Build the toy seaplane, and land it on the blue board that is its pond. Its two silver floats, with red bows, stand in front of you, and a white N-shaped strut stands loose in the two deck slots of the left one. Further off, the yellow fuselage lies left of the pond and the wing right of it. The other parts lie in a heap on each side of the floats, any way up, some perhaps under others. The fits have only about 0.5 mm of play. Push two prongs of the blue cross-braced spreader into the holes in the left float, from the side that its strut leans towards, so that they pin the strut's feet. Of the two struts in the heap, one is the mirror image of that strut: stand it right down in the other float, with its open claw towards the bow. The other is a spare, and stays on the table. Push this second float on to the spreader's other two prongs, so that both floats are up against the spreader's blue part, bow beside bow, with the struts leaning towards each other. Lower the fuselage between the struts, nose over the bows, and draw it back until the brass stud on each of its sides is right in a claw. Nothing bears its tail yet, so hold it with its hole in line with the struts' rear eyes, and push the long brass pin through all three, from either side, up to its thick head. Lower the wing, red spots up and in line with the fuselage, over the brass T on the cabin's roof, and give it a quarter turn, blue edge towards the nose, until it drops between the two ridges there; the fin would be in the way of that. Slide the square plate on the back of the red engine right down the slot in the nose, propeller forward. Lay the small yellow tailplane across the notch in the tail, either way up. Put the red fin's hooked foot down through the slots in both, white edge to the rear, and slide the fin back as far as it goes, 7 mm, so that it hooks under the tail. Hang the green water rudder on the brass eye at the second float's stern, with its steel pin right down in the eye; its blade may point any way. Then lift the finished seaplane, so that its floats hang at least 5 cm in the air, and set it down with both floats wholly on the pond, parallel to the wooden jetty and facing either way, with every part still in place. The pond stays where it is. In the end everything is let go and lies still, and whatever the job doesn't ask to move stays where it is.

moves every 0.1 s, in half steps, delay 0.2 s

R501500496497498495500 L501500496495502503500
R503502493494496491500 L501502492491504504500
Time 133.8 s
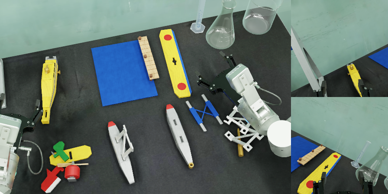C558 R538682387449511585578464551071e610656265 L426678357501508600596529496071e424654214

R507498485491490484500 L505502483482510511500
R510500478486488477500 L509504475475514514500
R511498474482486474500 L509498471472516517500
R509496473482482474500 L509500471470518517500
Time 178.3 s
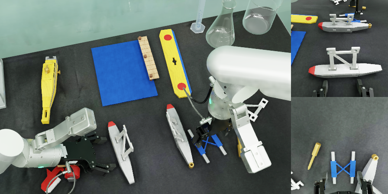C558 R537697341500600501410500456066e601602308 L476703334571565527535500406065e407616253

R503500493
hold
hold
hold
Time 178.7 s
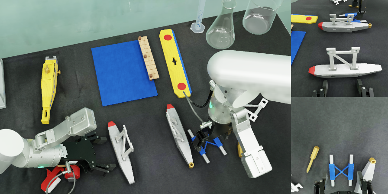C558 R537697339500600501410500456066e602602308 L476703334571565527535500406065e407616253

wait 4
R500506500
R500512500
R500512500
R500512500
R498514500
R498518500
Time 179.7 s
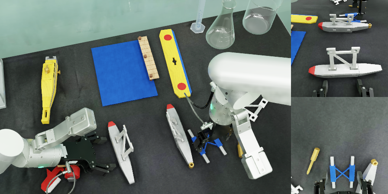C558 R537698340500600501410500457066e602602308 L476703334571565527535500406065e407616253

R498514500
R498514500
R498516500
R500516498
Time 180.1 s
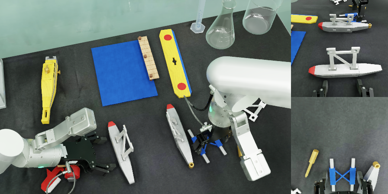C558 R537701340500600501410500456066e602604308 L476703334571565527535500406065e407616253

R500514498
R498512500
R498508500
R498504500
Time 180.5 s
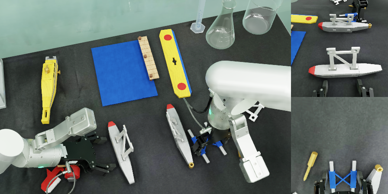C558 R538703339500600501410500457066e601605308 L476703334571565527535500406065e407616253

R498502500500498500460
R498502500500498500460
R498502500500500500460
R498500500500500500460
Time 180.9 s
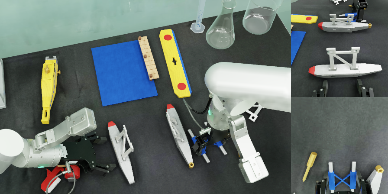C558 R537704340500600501410500456060e601605308 L476703334571565527535500406065e407616253

R500500500500500500460
R500494500
R500488500
R500488500
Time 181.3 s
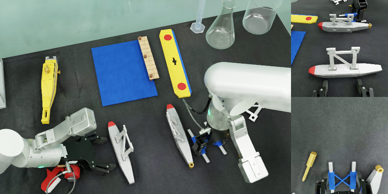C558 R537704340500600501410501456060e601605308 L476703334571565527535500406065e407616253

R500486502
R502484502
R502484502
R500484502
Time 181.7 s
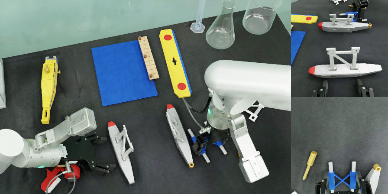C558 R537702339500600501410501456060e601604308 L476703334571565527535500406065e407616253

R500482502
R500484502
R499490504
R500494502
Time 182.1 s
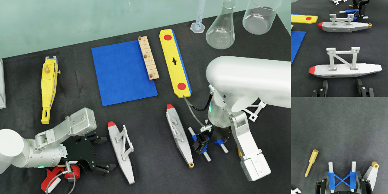C558 R537700339501600500410501456060e601603308 L476703334571565527535500406065e407616253

R500496502
R500496502
R500496502
R500496502
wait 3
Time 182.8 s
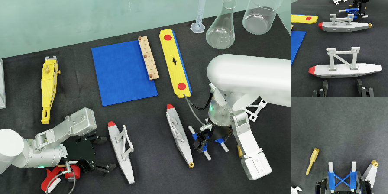C558 R537699339500600501410501456060e602602308 L476703334571565527535500406065e407616253

hold
R502492502500494500490 L502500500503500496500
R504484503502490500490 L504500501503500494500
R502468509504480499490 L506502501504500491500
R500458508506470499490 L511500504505500487500
R494452511506466499490 L510504502502500488500
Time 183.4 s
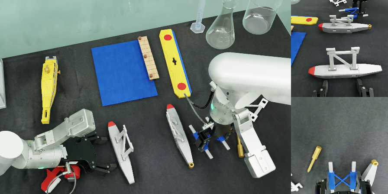C558 R538696340501600501413501451060e603601307 L476702334573562528535500406065e407617253

R492452509507466497490 L506502501504500491500
R484456507507466497490
R477460504507464497490
R471464503505464495490e474468509
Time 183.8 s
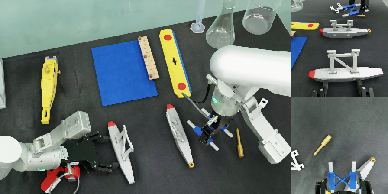C558 R537687341502600506427505431060e603597307 L478703335577556529536500407065e408620253

R465468500505464495490e459438513
R467472502506464491490
R469474502506464489490
R464480499504464489490e432434504
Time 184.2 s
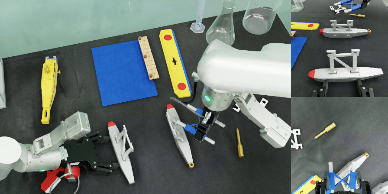C558 R531680341502600509448509415060e598590309 L478703335578556530536500407065e408620253

R464484499505464487490e431442501
R464488499505464487490
R460494497502466488490
R459502492500466488490e424464494
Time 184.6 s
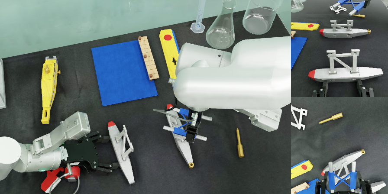C558 R524677340507599513473514405060e585579309 L478703335578556530536500407065e408620253

R459506492498466487490e411454485
R466510496501464486490
R466516498501466486490
R467528492496466489490
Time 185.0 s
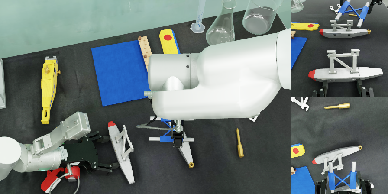C558 R515677338511598514498514401060e571573308 L478703335578556530536500407065e408620253

R467536494494466491490
R476548498491470492490
R480554500491472496490e477548512
R486556508491480502490e502560521
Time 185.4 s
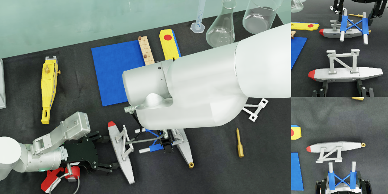C558 R508683337513598513523510403060e559573307 L478703335578556530536500407065e408620253

R485554505488490510490
R493540507491496506490
R495530513493500507490
R495526515494500509490e524546515
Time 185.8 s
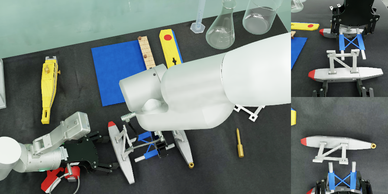C558 R504693338509599508536504407060e558582309 L478703335578556530536500407065e408620253

R497524516495500507490e528548515
R493520507493502507490
R493516507495502505490
R497512507497502504490
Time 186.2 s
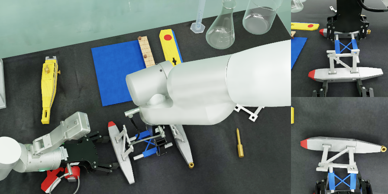C558 R503697341504600504536503407060e561589311 L478703335578556530536500407065e408620253

R497512507497502506490
R496512509497502506490
R498510510497502506490
R499506506
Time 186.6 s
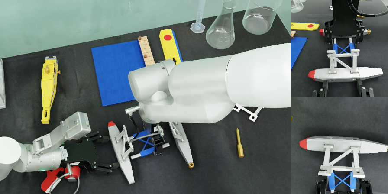C558 R502700342501600502536502407060e561592312 L478703335578556530536500407065e408620253

hold
hold
hold
R498502500
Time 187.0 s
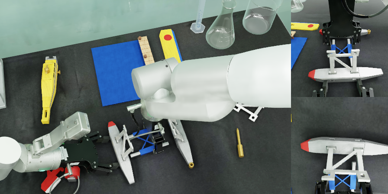C558 R502701343499600501535502406060e562593312 L478703335578556530536500407065e408620253

R496502497
R494500497
R493500497
R493500497
R493500497
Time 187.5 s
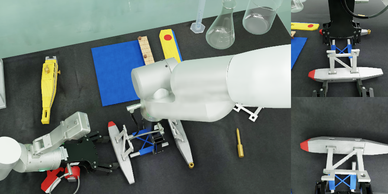C558 R501701343498600501535501406060e561593312 L478703335578556530536500407065e408620253

R491500496
R489500494
R489502494
R487500493e494512499
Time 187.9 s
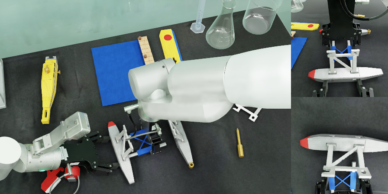C558 R500701343499600501535501406060e560594312 L478703335578556530536500407065e408620253

R487500495
R485500493
R489500496
R487500495
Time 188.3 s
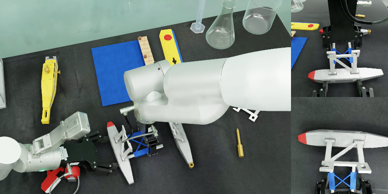C558 R498701342499600501535501406060e560595312 L478703335578556530536500407065e408620253

R487500495
R487500495
R487500495
R489500496
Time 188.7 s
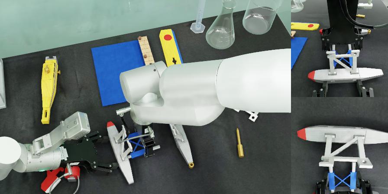C558 R496701341499600501535501406060e558595311 L478703335578556530536500407065e408620253

R493500497
R496500497
hold
hold
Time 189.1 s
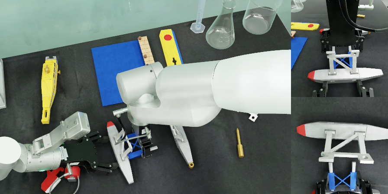C558 R495701341499600501535501406060e557596311 L478703335578556530536500407065e408620253

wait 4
R498500500500500498514
R498500500500500498510
R500500500500500500509
hold
hold
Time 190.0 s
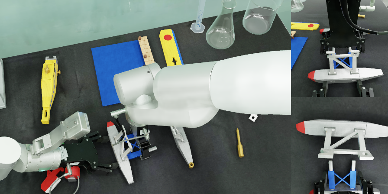C558 R494701340499600501535501406068e556596311 L478703335578556530536500407065e408620253

hold
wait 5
R500492500
R500482500
R502466502500502500500
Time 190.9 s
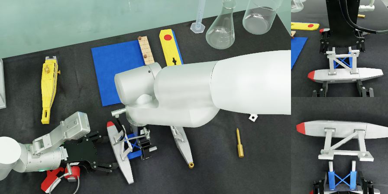C558 R494701340499600501535501406070e557595311 L478703335578556530536500407065e408620253

R501456504500504500500
R502462511500516500468
R505474515502524502468
R506488522502530502478
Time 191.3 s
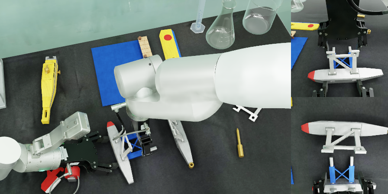C558 R495695340500600501532501405065e558592311 L478703335578556530536500407065e408620253

R508494522502536502495
R508498522502538502500
R510500520499536504500
R510500520499536504500
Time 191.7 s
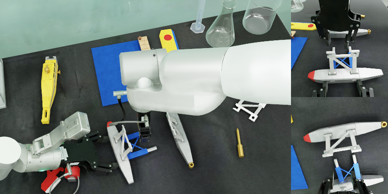C558 R497692344499600502509502400038e560593312 L478703335578556530536500407065e408620253

R510500520502536502500
R508500520501536504500
R508500520499538504500
R510500520497538504500e504506501
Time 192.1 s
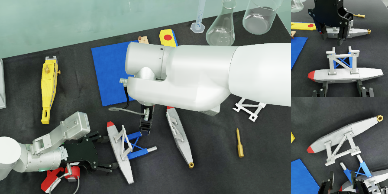C558 R499692349498600504483504402038e564597312 L478703335578556530536500407065e408620253

R508498520499538504500e496486499
R515496529502536500500
R513496527502534500500
R512496523500536502500
